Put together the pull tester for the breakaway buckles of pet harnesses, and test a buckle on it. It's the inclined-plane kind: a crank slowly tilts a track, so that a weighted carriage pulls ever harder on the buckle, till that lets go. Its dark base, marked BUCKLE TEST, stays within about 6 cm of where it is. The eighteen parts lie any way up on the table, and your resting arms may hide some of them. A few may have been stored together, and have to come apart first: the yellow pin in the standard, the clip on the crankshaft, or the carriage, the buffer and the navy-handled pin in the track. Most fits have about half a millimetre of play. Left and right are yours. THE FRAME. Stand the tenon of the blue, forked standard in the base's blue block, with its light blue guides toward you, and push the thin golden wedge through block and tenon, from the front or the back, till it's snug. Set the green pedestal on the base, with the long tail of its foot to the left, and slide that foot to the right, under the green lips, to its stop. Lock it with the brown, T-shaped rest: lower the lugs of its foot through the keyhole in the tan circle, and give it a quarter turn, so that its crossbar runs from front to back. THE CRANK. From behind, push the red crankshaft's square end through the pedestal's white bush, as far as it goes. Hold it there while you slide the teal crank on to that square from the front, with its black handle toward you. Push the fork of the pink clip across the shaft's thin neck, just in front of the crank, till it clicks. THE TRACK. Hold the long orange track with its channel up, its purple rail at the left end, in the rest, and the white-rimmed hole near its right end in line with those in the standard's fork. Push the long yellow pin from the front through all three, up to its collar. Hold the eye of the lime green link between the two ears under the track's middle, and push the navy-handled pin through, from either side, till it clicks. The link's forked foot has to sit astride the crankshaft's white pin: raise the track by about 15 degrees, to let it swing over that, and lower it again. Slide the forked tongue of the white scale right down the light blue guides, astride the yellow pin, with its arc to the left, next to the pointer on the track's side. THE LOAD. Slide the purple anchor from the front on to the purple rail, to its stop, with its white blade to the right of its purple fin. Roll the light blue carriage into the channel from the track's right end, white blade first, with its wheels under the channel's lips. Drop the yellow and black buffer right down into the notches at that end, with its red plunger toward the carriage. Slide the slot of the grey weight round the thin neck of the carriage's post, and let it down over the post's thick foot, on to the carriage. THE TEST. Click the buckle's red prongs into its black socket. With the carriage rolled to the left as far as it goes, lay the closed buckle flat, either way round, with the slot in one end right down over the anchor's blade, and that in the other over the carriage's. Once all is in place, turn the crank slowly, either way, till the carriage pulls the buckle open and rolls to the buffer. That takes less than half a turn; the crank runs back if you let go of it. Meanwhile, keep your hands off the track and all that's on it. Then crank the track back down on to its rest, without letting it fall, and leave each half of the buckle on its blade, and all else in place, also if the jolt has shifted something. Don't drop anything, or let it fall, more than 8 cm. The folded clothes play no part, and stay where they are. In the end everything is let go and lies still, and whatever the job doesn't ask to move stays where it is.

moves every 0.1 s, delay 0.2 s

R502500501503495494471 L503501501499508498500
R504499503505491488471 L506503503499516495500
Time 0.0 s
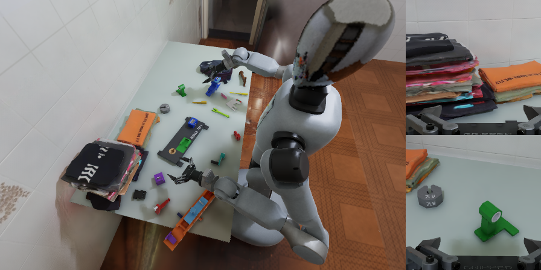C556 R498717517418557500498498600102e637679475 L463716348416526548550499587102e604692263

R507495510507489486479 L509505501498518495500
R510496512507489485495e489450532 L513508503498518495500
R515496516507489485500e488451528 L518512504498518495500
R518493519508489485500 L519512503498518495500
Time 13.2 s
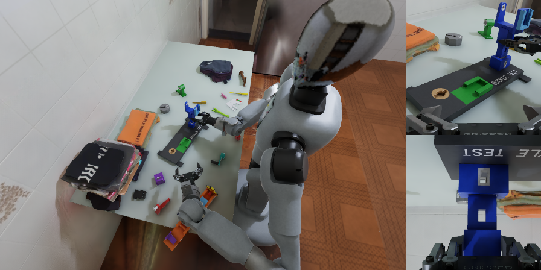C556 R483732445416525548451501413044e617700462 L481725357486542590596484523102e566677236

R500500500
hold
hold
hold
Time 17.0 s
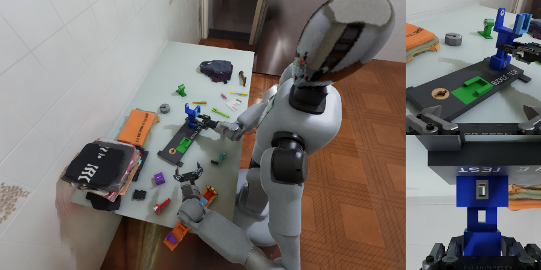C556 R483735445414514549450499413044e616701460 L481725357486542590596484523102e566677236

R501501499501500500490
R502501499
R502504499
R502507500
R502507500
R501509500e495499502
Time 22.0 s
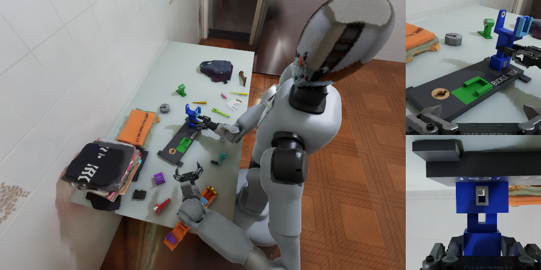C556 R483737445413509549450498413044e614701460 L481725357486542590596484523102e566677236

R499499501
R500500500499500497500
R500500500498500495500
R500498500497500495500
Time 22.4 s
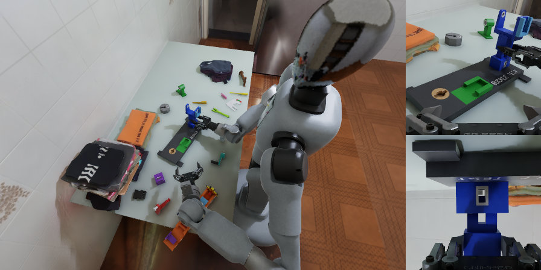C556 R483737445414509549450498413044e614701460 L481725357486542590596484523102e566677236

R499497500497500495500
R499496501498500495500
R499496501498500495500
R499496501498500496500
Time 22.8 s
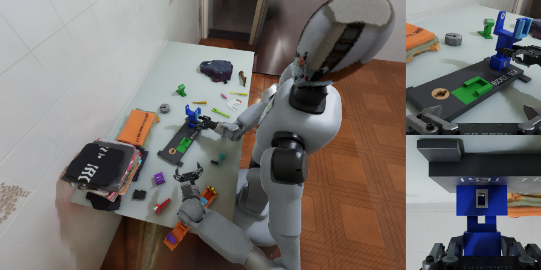C556 R484738445415519549450500413044e614700461 L481725357486542590596484523102e566677236

R499495501498500497500
R499498501
R499500501
R499502502
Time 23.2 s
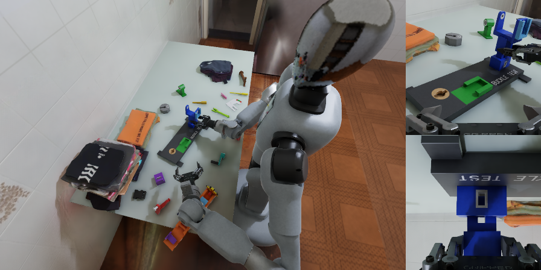C556 R484739444416526548450500413044e614700462 L481725357486542590596484523102e566677236

R499504501
R499504501
R499503501
R499504501
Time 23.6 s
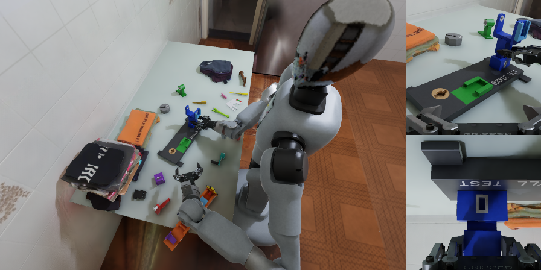C556 R484740445416526548450500413044e614700462 L481725357486542590596484523102e566677236

R499504501e503503495
R499504501e503503495
R499505501
R499503501
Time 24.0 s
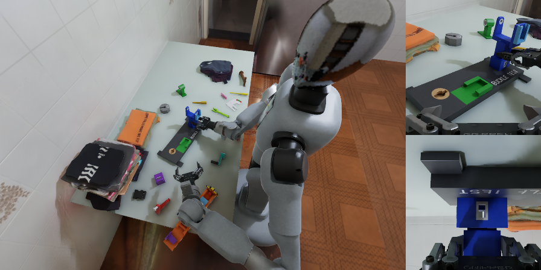C556 R484742445416526548450500413044e615700461 L481725357486542590596484523102e566677236

hold
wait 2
R499499501500500500490
hold
R499499501500500500520
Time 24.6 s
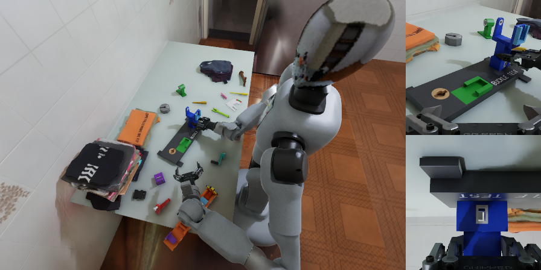C556 R484743445416525548450500413044e615701460 L481725357486542590596484523102e566677236

R499499501500500500520
R499498501500500500516
R499497501500500500505
R499497500
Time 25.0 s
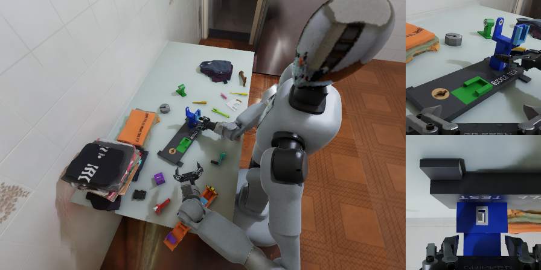C556 R484744445416526548450500413060e615701460 L481725357486542590596484523102e566677236

R499498500
hold
hold
hold
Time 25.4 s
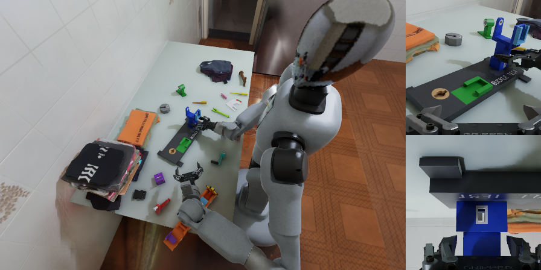C556 R483743445416526548450500413063e615701460 L481725357486542590596484523102e566677236

R511496494
R523492487
R530494482499499498500
R531495483498498497500
R532493489497497494500
R534494493496497491500
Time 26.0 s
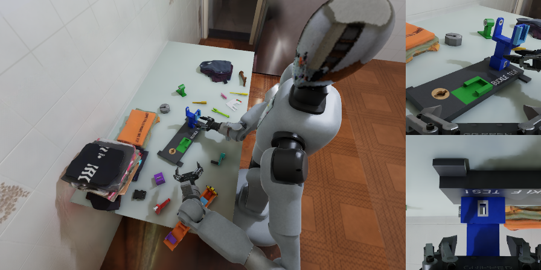C556 R492740441416527548450500413063e620699462 L481725357486542590596484523102e566677236

R531491504495496490500e528475519
R528490512495495489500e527467525
R522488522495495489500
R515488526495495489500
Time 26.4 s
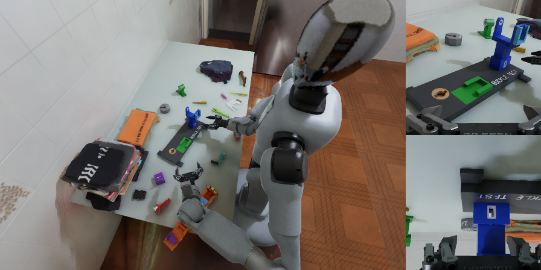C556 R504738441419541542455502411063e629690469 L481725357486542590596484523102e566677236

R508488531496496490500
R503488533497496491500
R499491535497495491500
R496493536497495491500
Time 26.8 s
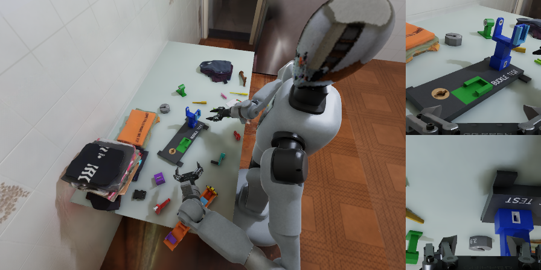C556 R510736451425557532461501408063e634673481 L481725357486542590596484523102e566677236

R493495538498496492500
R492498539498497492500
R491501538498497491500
R489501538498496492500
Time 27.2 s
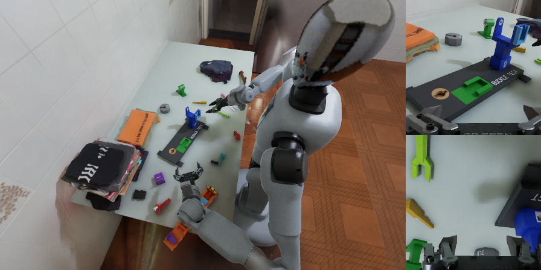C556 R509735463431569523469500405063e634657489 L481725357486542590596484523102e566677236

R487502538498496492500
R488504539498496491500
R486504537498496492500
R486505536498496492500
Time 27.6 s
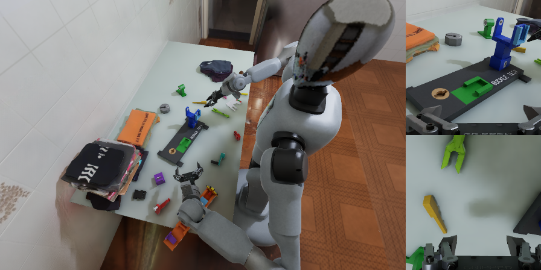C556 R505736476440579515476500403063e632653491 L481725357486542590596484523102e566677236

R491503523499498495500
R491501521499499496500
R492504518498497494500e483497506
R491502523499497495500e479486510
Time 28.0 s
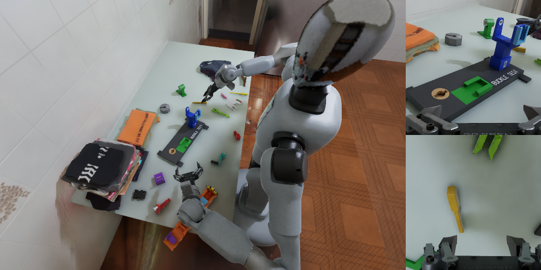C556 R501738487447585510482500402063e627655492 L481725357486542590596484523102e566677236

R495501516500498497500
R497500514501499496500
R497501510500498495500
R496498512500497496500
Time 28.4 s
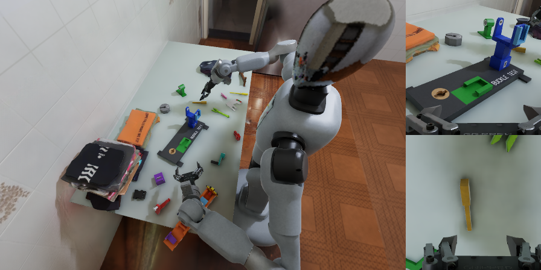C556 R498738492452588506486499401063e621652494 L481725357486542590596484523102e566677236

R497498512500498497500
R498499511500499497500
R498500509500498496500
R497500508500498496500
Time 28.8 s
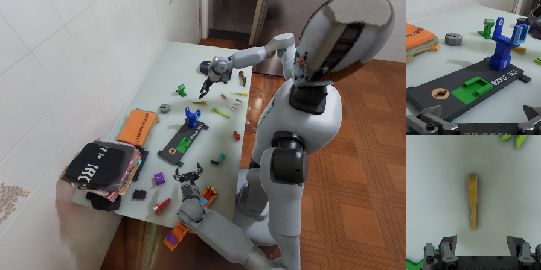C556 R496737496457590504489499401063e615644497 L481725357486542590596484523102e566677236

R497499508
R499500505
R501502501
R501502500
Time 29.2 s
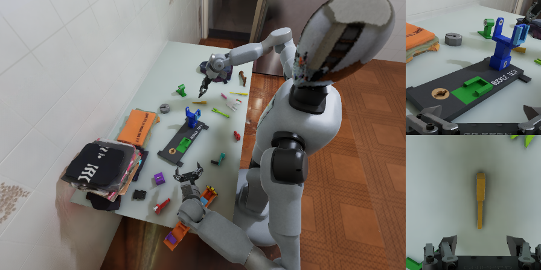C556 R495737498460591503491500400063e611639498 L481725357486542590596484523102e566677236

hold
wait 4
R506510499499499500473
R512520498499499500473
R520527499499501499481
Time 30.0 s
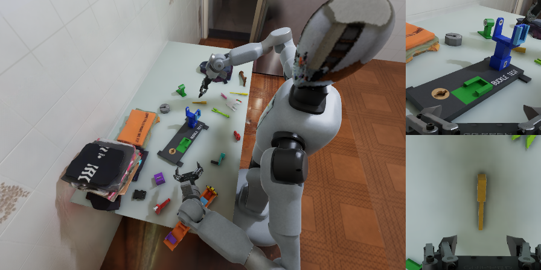C556 R495738498460591503492499400059e611639498 L481725357486542590596484523102e566677236

R520526498500501499495
R515525497e499497500
R510524497499499499500e494496501
R505517499
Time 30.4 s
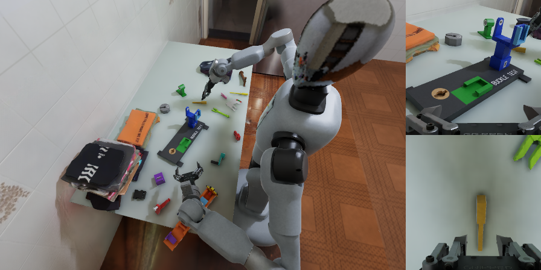C556 R501747498460592502491498400037e613640498 L481725357486542590596484523102e566677236

R499512502
R497511501
R497511500
R498509501
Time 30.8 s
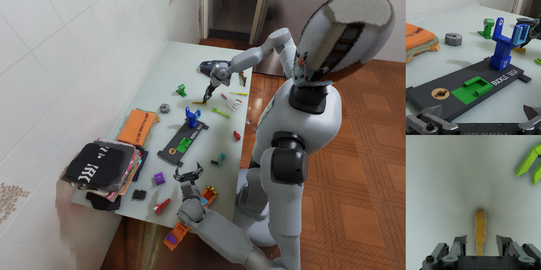C556 R502753497460592501492498400037e611640498 L481725357486542590596484523102e566677236

R498508501
R498508501e490497501
R499506500e491495501
R498504501
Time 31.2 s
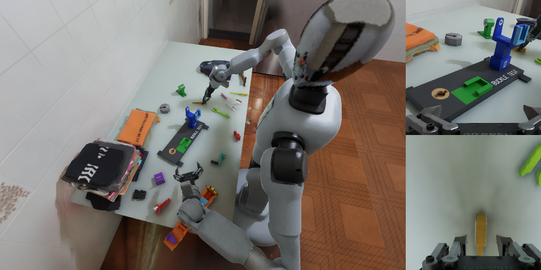C556 R501757497460592501492497400037e608641498 L481725357486542590596484523102e566677236

R497504501
R498503500500501500463
R500502500500501500463
R501501500500500500474
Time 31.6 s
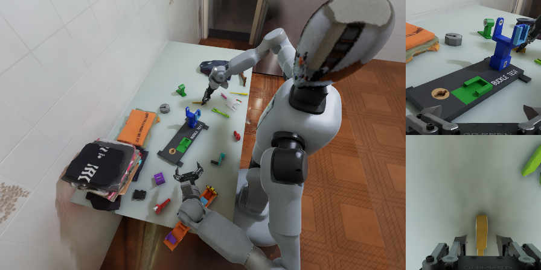C556 R500759497460592501492498400031e605640498 L481725357486542590596484523102e566677236

R501501500500500500488
R501501500500500500488
R501501500500500500487
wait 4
R501486500
R500472500
R500462504
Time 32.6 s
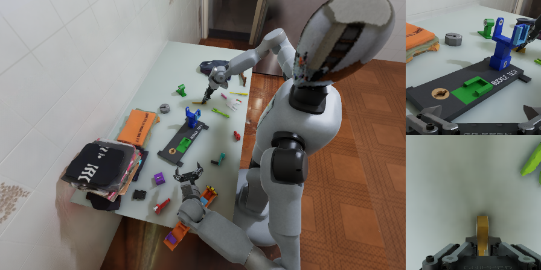C556 R501759497461592501492498400013e606640498 L481725357486542590596484523102e566677236

R502461505501501502490
R511467498501503502490
R514471488501503502490
R515483476501502502490
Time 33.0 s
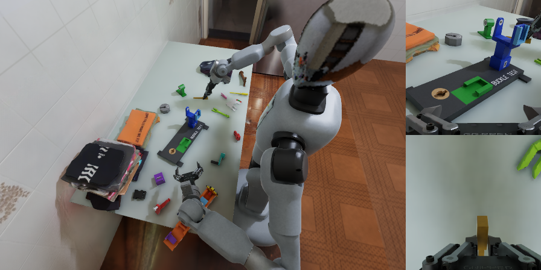C556 R503746499461592503490499401013e613636498 L481725357486542590596484523102e566677236

R512490468500503502490
R510498462500503501490
R508501462500502501490
R508504461500502501490
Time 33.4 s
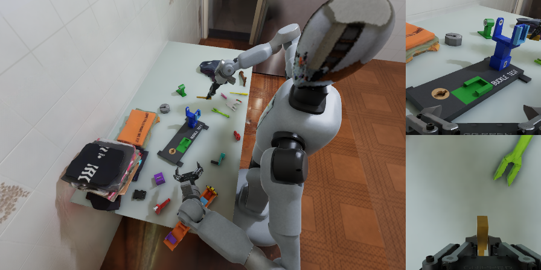C556 R509741491459591507484500401013e620634497 L481725357486542590596484523102e566677236

R508506461500502501490
R507507459499502500490e489500502
R506506460499502500490e485502502
R504504462500502501490
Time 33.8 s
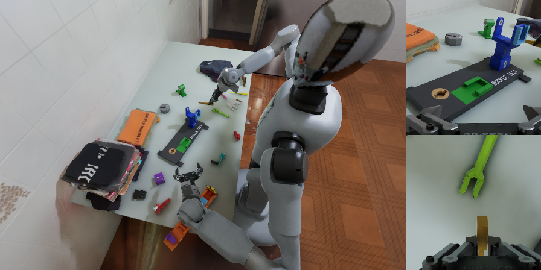C556 R513743477459591509479501402013e619635497 L481725357486542590596484523102e566677236

R505506462500503501490
R506508460499503500490
R506507460499502500490
R505506460500503500490
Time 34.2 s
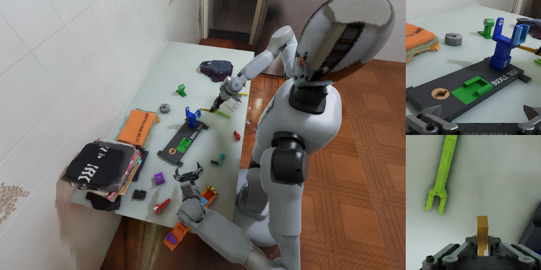C556 R515745463458590512474501403013e613637498 L481725357486542590596484523102e566677236

R506507460500503500490
R504506459499503500490
R504507461499504500490
R502506461500505501490e467528491
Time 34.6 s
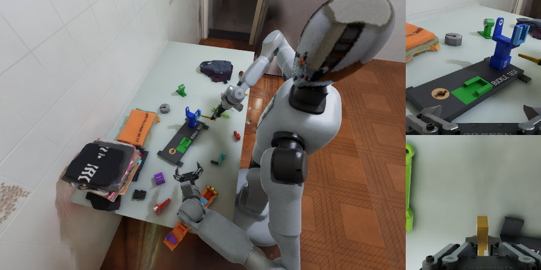C556 R517748449458590515468502405013e602643497 L481725357486542590596484523102e566677236

R501506462500505500490e466530488
R499503473
R493502480499504501490
R489502484501507501490
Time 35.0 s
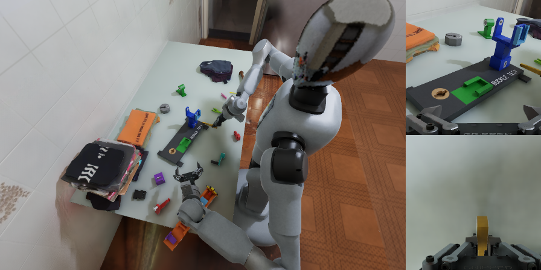C556 R518750436460590519461502408013e589653494 L481725357486542590596484523102e566677236

R488504480500506501490
R492502489500503501490
R492501499e486495497
R489499503500501500490e487490499
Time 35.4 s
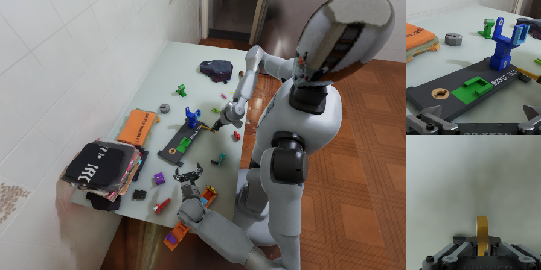C556 R515752429460589522454502411013e580658490 L481725357486542590596484523102e566677236

R486498505
R489499504500501501490
R491499503
R490498502500501501490e488492498
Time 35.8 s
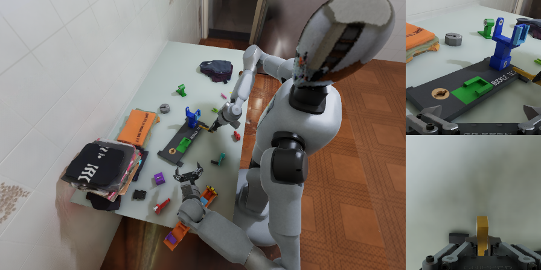C556 R512752430461589522453502412013e576657489 L481725357486542590596484523102e566677236

R489498502e486490498
R491498503501501500490
R495499502
R497498501
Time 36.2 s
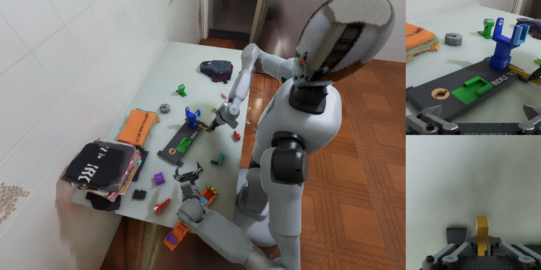C556 R509752430461589523452501412013e573655489 L481725357486542590596484523102e566677236

R497498501
R497498501
R498498501
R498498500
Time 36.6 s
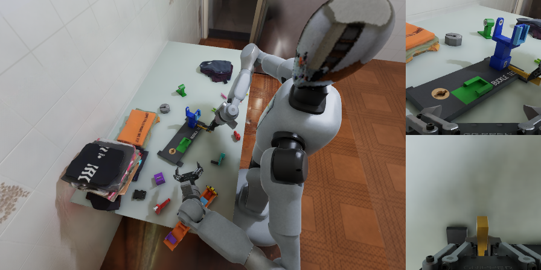C556 R509752430461589523452502413013e572655488 L481725357486542590596484523102e566677236

hold
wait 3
R499502502501500503490
R497503504502499505490
R502505502
